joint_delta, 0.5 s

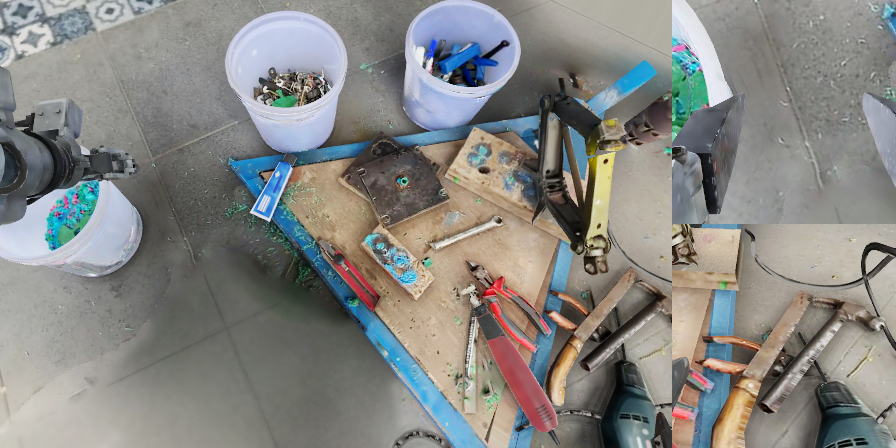R joints -90 65 21 116 22 -26 8, 433 -205 214, 82 15 -55, 18 -98 0, 101. L joints 39 8 44 -101 -131 3 -25, 315 597 189, 34 23 -91, 66 -75 6, 53. Camera 257 171 752, 27 19 -94, 55 -84 -1

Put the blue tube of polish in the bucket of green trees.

L515319512546780400491501
